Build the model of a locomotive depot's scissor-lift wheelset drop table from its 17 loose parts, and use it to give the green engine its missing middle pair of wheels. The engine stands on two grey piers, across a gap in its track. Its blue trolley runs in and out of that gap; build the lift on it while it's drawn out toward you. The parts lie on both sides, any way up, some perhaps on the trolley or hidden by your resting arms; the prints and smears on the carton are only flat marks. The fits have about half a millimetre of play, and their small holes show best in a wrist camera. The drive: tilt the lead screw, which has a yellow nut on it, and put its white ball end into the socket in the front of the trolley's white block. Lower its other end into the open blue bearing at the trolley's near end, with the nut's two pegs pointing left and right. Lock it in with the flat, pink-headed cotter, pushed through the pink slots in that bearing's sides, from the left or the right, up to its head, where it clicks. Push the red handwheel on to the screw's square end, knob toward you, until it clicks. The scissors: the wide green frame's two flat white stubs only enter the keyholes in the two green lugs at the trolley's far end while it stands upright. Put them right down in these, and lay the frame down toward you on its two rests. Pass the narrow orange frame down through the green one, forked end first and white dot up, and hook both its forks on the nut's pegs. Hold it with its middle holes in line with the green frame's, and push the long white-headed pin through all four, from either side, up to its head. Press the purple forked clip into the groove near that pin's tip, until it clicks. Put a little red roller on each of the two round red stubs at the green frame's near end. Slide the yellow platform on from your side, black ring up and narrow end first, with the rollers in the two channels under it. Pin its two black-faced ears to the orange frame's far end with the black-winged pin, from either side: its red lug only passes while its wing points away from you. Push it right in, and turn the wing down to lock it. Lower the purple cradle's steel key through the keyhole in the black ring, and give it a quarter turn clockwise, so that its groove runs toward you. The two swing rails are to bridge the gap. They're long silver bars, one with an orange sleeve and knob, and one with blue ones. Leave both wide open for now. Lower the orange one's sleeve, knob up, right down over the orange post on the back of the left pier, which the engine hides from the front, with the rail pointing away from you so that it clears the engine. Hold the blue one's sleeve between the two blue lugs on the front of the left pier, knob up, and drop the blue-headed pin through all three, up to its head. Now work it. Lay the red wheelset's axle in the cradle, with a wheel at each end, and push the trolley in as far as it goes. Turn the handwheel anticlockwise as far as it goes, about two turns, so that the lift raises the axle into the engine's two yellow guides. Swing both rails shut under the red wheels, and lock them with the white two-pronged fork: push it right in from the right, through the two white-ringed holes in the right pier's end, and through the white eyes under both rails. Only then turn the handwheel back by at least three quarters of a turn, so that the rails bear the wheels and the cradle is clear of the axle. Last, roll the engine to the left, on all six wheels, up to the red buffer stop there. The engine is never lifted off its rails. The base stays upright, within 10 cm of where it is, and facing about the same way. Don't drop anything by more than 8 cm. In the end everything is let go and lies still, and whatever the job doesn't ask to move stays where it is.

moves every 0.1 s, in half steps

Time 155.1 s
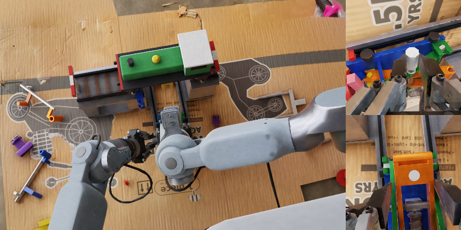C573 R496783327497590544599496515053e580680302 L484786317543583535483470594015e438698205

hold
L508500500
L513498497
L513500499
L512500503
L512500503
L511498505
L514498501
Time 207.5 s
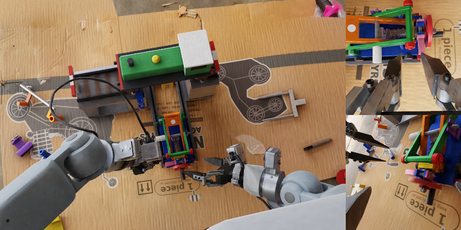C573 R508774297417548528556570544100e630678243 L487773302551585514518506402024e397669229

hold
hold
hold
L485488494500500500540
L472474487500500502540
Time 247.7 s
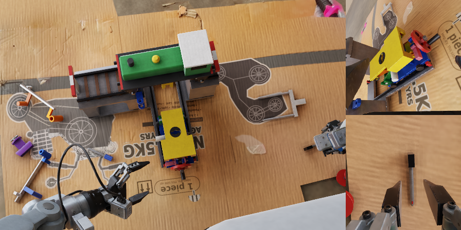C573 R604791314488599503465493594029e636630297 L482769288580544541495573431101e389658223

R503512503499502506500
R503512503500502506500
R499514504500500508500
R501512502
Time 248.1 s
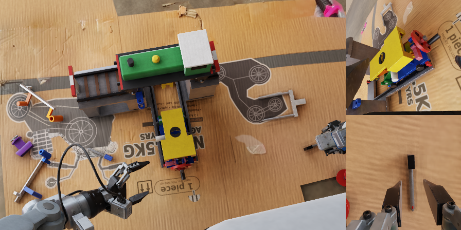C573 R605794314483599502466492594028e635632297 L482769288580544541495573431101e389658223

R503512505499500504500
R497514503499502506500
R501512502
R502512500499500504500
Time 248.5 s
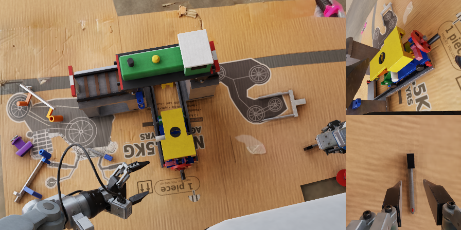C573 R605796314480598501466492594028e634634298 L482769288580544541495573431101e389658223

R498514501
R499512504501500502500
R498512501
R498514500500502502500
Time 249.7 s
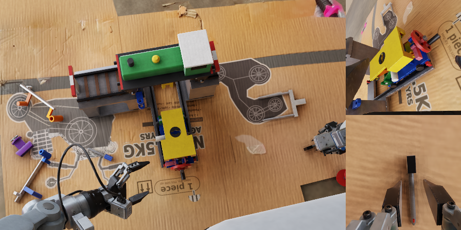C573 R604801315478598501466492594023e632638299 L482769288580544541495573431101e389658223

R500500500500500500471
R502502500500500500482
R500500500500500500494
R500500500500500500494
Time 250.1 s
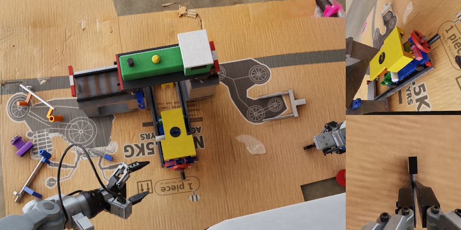C573 R604801315478597501467491594006e632638299 L482769288580544541495573431101e389658223

R500500500500500500494
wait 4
R496480499 L503490505514502501460
R492460498498500501494 L504482509531506501460
R468450494491502504494 L505482505532506502469
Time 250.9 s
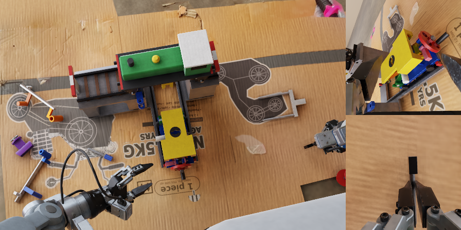C573 R602796315477597499467493594006e633635299 L483766290580539545493582443068e389659223

R451452492486504505494 L502488507528504503488
R440454493486506505494 L502488507522502501500
R439460495486506505494 L502488507522502501500
R434462494484504506494 L503488505524504502500
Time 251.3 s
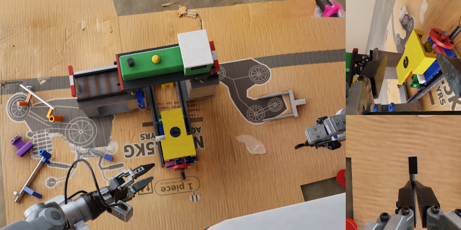C573 R592788312475596489471503596006e634630299 L483763291581531549490591459062e390661222

R429464495484504506494 L503488505524504502500
R427466496484504506494 L502488507524504502500
R429466495482504506494 L502488507524504502500
R431466495484504506494 L502488507524504502500
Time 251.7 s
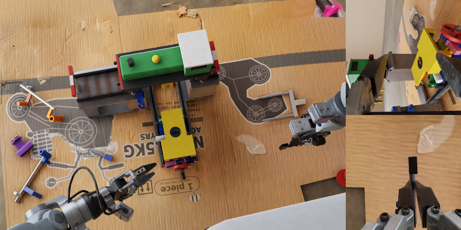C573 R578781311470593478475514596006e631629303 L484760292583523552488597477062e392663223

R431466497484506506494 L502488507524504502500
R430466493484506506494 L502490507524504502500
R431466495484504506494 L502488507524504502500
R432466493484504506494 L500488506524502502500
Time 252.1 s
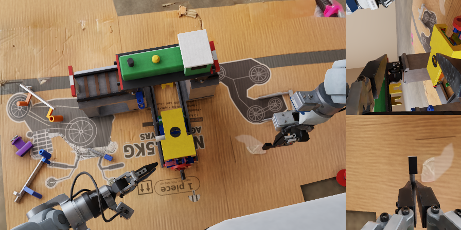C573 R564775309465588469478525594006e627629307 L485757294584514552486599495062e394666224

R431466495484504506494 L500488508524502502500
R433466496484504506494 L502490507524504504500
R435468496484504506494 L502488507526504504500
R437468497484504504494 L502486509526504502500
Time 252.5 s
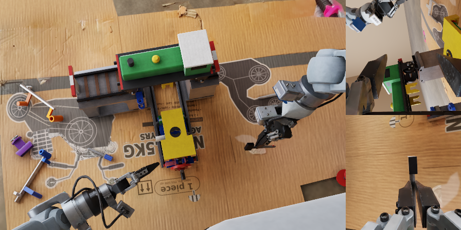C573 R551768307461582459480536591006e622630310 L486754295585506552485598514062e396668225

R437468497484506504494 L502488509524504502500
R433468496484506506494 L500488508524504502500
R435468496484504506494 L500488508524504502500
R437470495483504504494 L501488511524504502500
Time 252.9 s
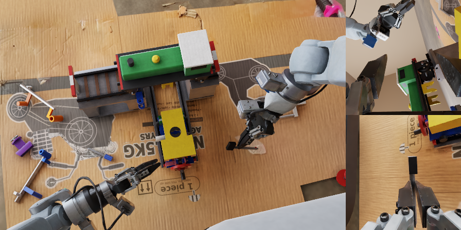C573 R537761305456575451482546587006e617632314 L487751296587498549485594532062e398671226

R435470494483506504494 L501486511526504502500
R435470494484506506494 L500486510526502502500
R437468495484504506494 L500488510524502502500
R437470495484504504494 L502488509524504502500
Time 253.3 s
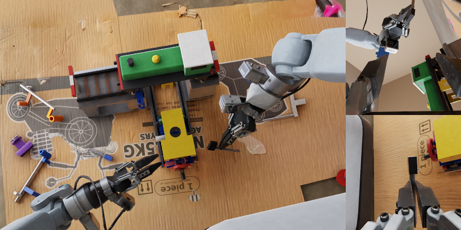C573 R524754304451567444484556581006e611635317 L488748297588490546485586549062e401674228

R435470496484506504494 L501486511526504504500
R444472494484504504494 L499488512524502504500
R464482497491502504494 L500492508514502501500
R471488499493502502494 L500492506514502501500
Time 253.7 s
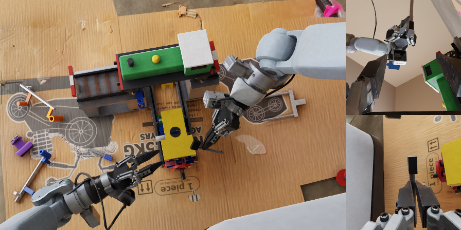C573 R514749303448560440485563576006e606637319 L488746298590485542485578560062e403676230

R474488498491504502494 L500488506520504501500
R472486497493502502494 L500490508518502501500
R478488499495502503494 L500494510514502501500
R482490499495502503494 L499494504512502503500
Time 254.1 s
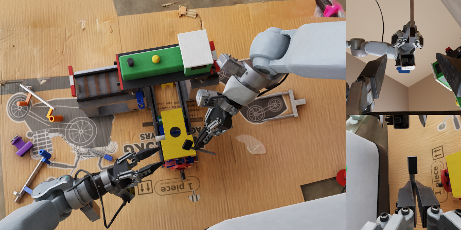C573 R509747302446556438485566573006e604638320 L489744298591481538485570569062e405678232

R486494499 L499496506506500501500
R488494499496500501494 L499498504
R486492499 Le503506486
R486494499496502501494 Le504508484
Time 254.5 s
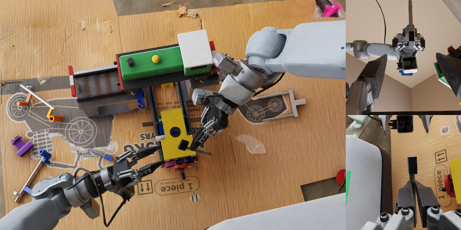C573 R506745302445554437485568572006e603639320 L489744299591481537485569571062e405678232

R488494499
R496498501
hold
hold
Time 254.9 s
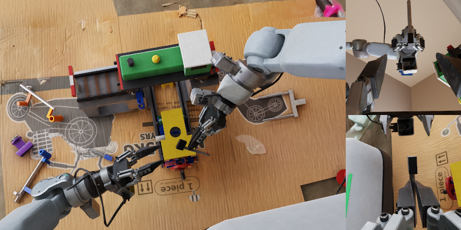C573 R505745302445554436485569571006e602639320 L489744299591481538485569571062e405678231

hold
hold
hold
hold
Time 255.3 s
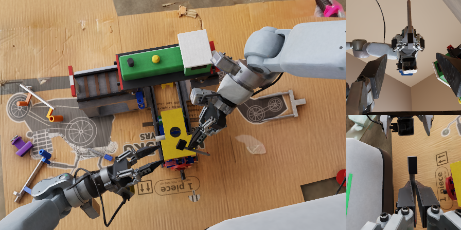C573 R505745302445554436485569571006e602639320 L489744299591481538485569571062e405679231

L517500506500500500462
L534498513500500502462
L529494507500500500472
L525490506500500498490
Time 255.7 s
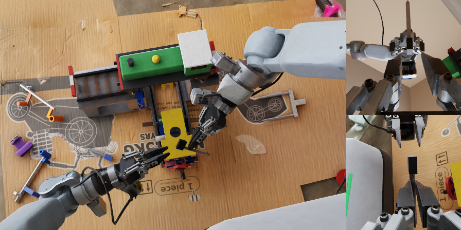C573 R505745302444554436485569571006e602639320 L493744301590482538484570570025e406679231

L525496508
L527494507
L517494504
L512496503
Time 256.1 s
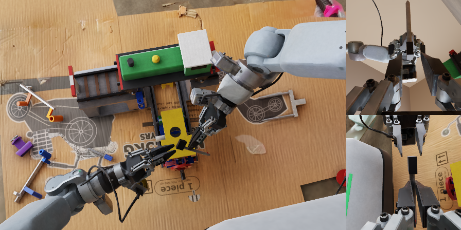C573 R505745302444554436485569571006e602639320 L497743302590482539484570570023e407680232

L513496505e502504490
L517496506e504506491
L511494507
L512496503
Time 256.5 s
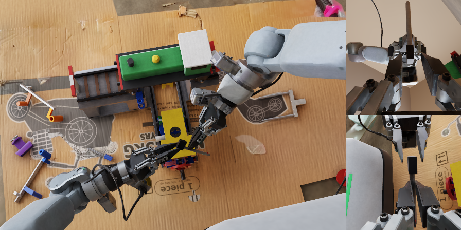C573 R505745302444554436485569571006e602639320 L500743303590482538484570570023e408681231

L511496505
L510496502500500500477
L504496501500500500477
L500496500500500500487
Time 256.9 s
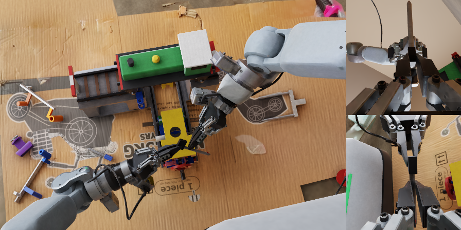C573 R505745302444554437485569571006e602639320 L501742304590482539484570570009e408681231

L498498500500500500493
L500500500500500500493
L500500500500500500493
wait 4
R500500498500500500514
R500500498500500500513
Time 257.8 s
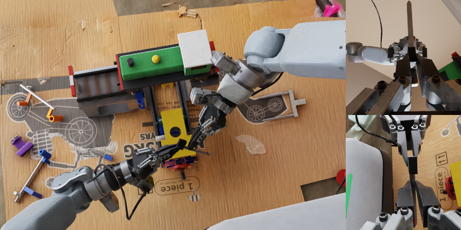C573 R505745302444554436485569571011e602639320 L501742304590482539484570570009e408681231

R500500498500500500510
hold
hold
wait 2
R506496508
